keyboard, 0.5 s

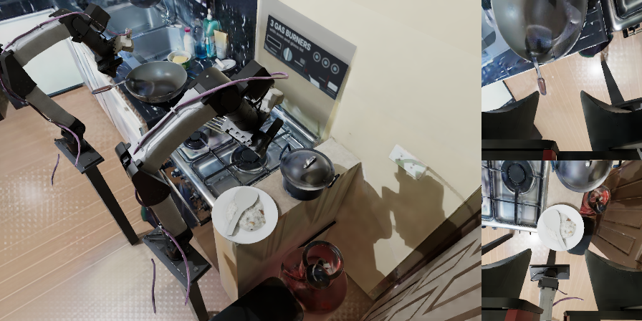R 27 604 564, 37 86 35, 71 -2 -70, 87. L -501 689 1057, 32 88 36, 23 30 -93, 69. Camera 926, 0 77 64, 100 0 0

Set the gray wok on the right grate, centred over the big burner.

L> a5 f36 w3 i8 e17 j7 x9
